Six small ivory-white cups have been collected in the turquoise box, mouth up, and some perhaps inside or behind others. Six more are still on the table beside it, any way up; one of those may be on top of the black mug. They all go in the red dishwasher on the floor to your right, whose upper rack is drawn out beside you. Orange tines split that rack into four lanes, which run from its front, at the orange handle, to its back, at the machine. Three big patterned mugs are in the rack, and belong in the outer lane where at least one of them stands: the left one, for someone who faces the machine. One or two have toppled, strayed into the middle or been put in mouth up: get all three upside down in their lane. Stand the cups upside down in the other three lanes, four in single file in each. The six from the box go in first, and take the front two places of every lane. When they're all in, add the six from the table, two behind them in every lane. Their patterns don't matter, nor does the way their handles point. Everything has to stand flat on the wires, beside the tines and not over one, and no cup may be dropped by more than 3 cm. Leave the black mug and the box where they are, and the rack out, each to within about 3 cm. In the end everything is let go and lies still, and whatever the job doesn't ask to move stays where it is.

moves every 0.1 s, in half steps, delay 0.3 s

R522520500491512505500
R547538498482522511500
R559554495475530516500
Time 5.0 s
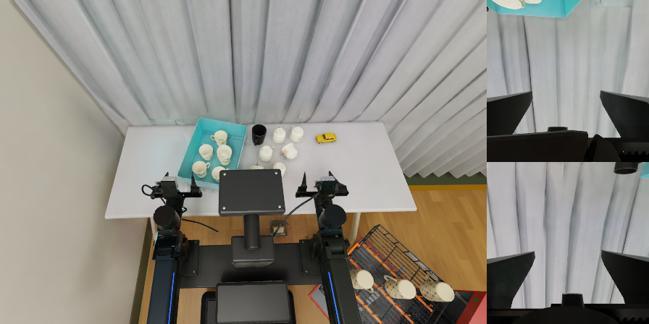C563 R568681334500507600400506500084 L444681335499508600400501499085

R558556495474528520500
R556554491476528520500
R555550489477528519500
R551550488477526519500
R553546486479528519500
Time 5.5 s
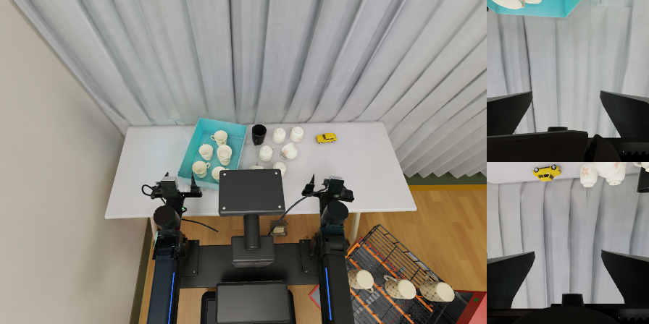C563 R581692333521525594403498523084 L444681335499508600400501499085

R553534484485526516500
R555528485488524514500
R554526482488522514500
R552524480488522512500
R553520476490520511500
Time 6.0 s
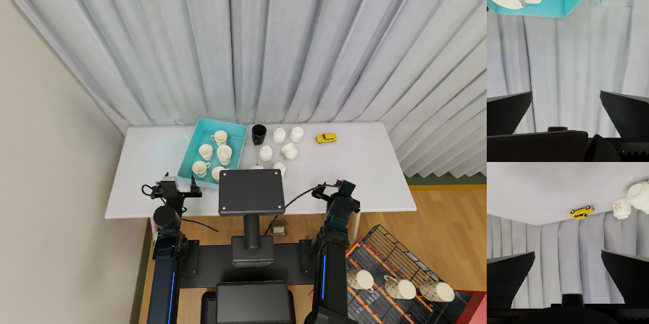C563 R596708327538550578413491549084 L444681335499508600400501499085

R553520470490520511500
R547516473491516509500
R545516471492514509500
R550516468492516511500
R550518466492516511500
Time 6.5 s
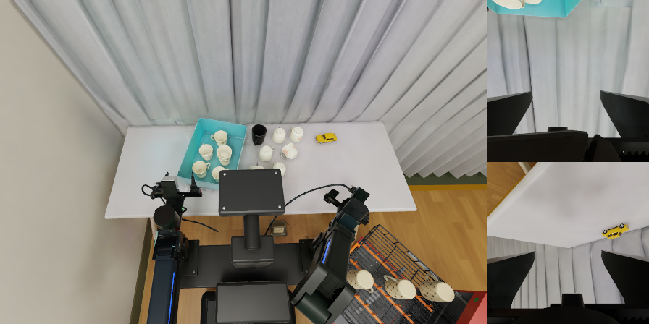C563 R607716318545563563424490565084 L444681335499508600400501499085

R551516462494516511500
R551516460494516511500
R551514460494516509500
R551514458494514509500
R552516454494514509500
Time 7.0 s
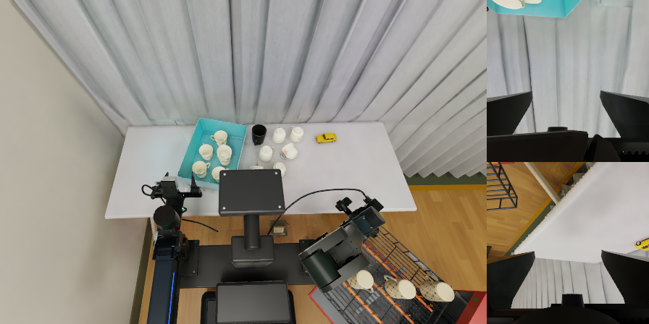C563 R619724305546575547440487579084 L444681335499508600400501499085

R550518453494514511500
R548518453494512511500
R548520453494512511500
R544524452494512511500
R543526450494512513500
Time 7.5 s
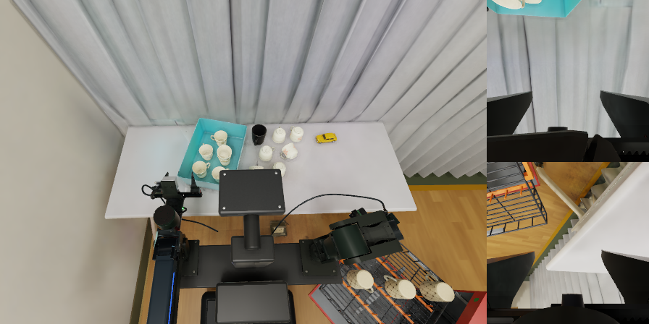C563 R630729293545582536453488587084 L444681335499508600400501499085

R543526448494512513500
R541528448492512513500
R541528446492512513500
R541530446494514513500
R539530446494514513500
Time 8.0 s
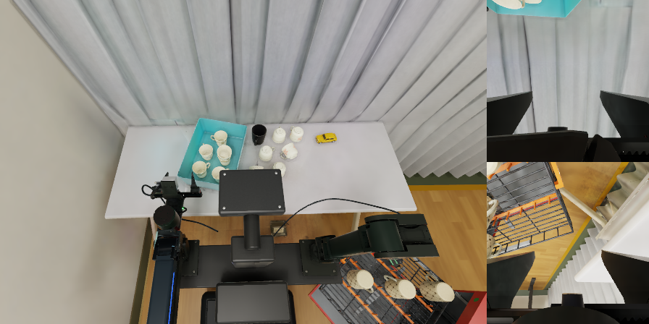C563 R640736281540588526465488593084 L444681335499508600400501499085

R539530446493514515500
R541530446493514515500
R539532448494514513500
R537532447494514513500
R539532448493514515500
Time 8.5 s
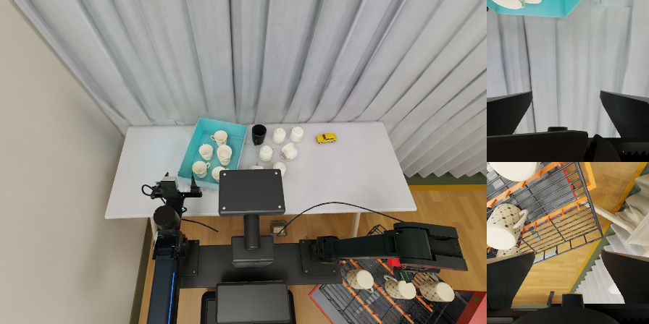C563 R650742267533593516478491597084 L444681335499508600400501499085

R539532448496516513500
R535532449496516513500
R532530453496516513500
R529526460496514513500
R521524469498512512500
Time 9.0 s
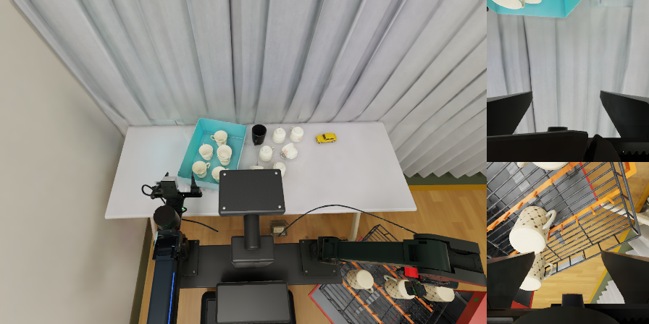C563 R662750252525596506491496600084 L444681335499508600400501499085

R507518483499508508500
R504514487499506506500
R508514485499506506500
R511514484499506506500
R506514487501506506500
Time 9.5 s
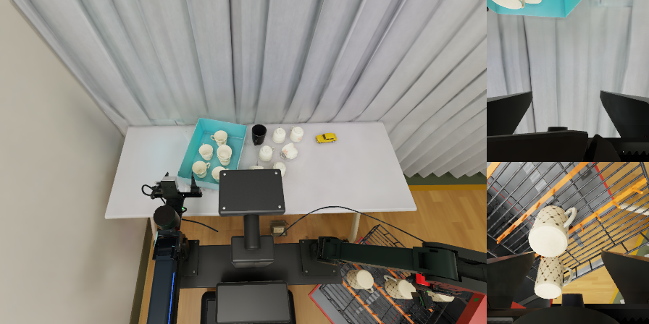C563 R666753246521598502498499600084 L444681335499508600400501499085

R506514491501504506500
R506514491501504506500
R506512491499504506500
R504512490499506506500
R501510494501504504500
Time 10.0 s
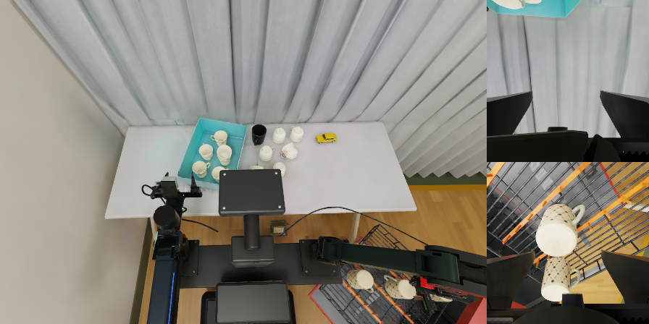C563 R669755243519598500500500600084 L444681335499508600400501499085

R498508498
R498508502
R499508504
R499508504
R499504504
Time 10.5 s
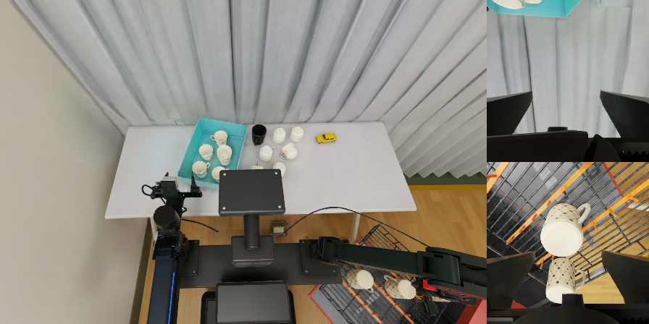C563 R669756241518598499502501600084 L444681335499508600400501499085

hold
hold
hold
hold
hold
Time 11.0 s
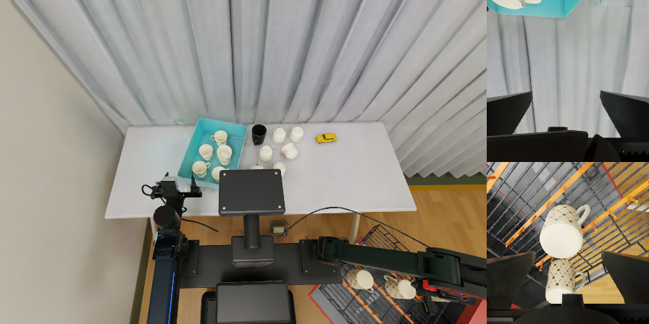C563 R669756242517599500502500600084 L444681335499508600400501499085

hold
R509528491
R519554483
R518560479
R515560484
R513564492
R507546497
R504528499
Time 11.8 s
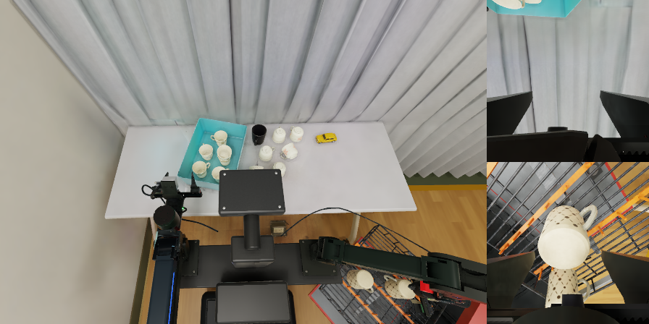C563 R672769239516599500503499600084 L444681335499508600400501499085

R511520496
R507514497
R500506498
R502500498500500500460
R500500498500500500460
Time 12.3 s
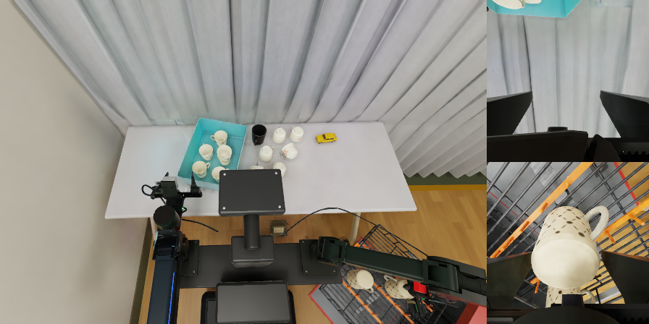C563 R673776239516599500503499600084 L444681335499508600400501499085

R498500500500500500460
R500500500500500500460
R500500500500500500460
R500454500
R500408500
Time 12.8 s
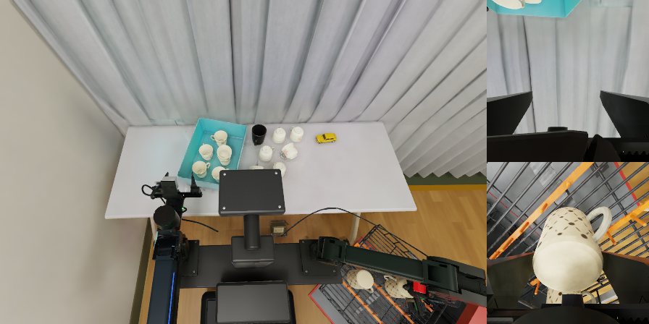C563 R673776239516599500503500600075 L444681335499508600400501499085

R507422497
R515462494497500493490
R502494500
hold
R506494499
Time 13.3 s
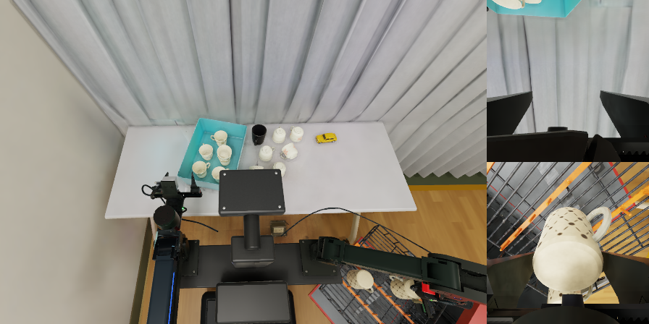C563 R673765239516599500503499600075 L444681335499508600400501499085

R507494497
R507494497
R507494497
R506494499
R507494497
R505496497
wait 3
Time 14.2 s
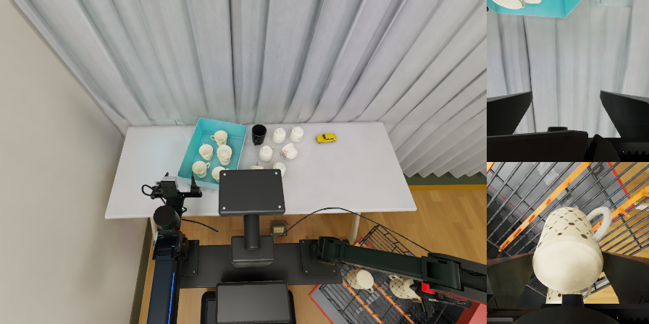C563 R673765239516599500503500600075 L444681335499508600400501499085

R507482509502498500490
R513462518
R528466539502494502490
R539480557504490503490
R538494565503490505490
R530504568503492507490
R528504567503492507490
